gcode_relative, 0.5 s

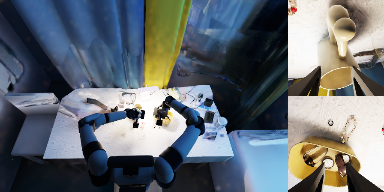R 423 -185 119, -1 0 -100, 19 98 0, 30. L 479 -12 93, 52 6 -85, 14 98 16, 44. Camera -138 -41 1267, 55 -2 -83, -2 -100 1

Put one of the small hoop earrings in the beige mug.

T1 G91 G1 X-21.9 Y-1.8 Z-5.6 A0.0 B0.0 C-1.2 S23.3
T2 G91 G1 X-14.9 Y1.4 Z23.2 A0.0 B0.0 C0.0 S45.2
